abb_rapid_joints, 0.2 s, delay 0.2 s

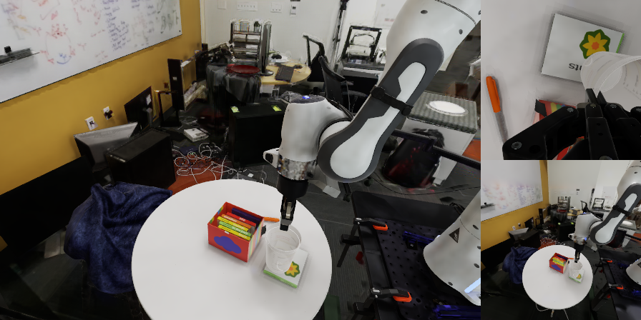R joints -39 14 33 -149 -2 158 -5, 436 -8 135, 0 13 -99, 3 99 13, 3. Camera 486 473 668, 13 -81 -57, -98 -19 4
MoveAbsJ [-39.3,14.0,33.2,-148.7,-1.5,158.4,-4.8], vmax, fine, tool0;
g_MoveTo 3.2;

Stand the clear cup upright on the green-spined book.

MoveAbsJ [-41.3,12.8,32.2,-152.7,-2.6,161.4,-8.2], vmax, fine, tool0;
g_MoveTo 0.4;
